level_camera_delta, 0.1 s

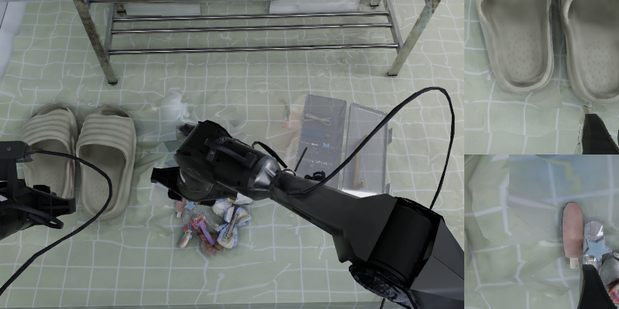R -71 691 265, -14 99 6, 97 15 -17, 27. L -288 593 226, -1 86 50, 100 -1 2, 20. Camera 761, 0 89 45, 100 0 0

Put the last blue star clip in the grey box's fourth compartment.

R494503495501501498501 L500500500500500500499
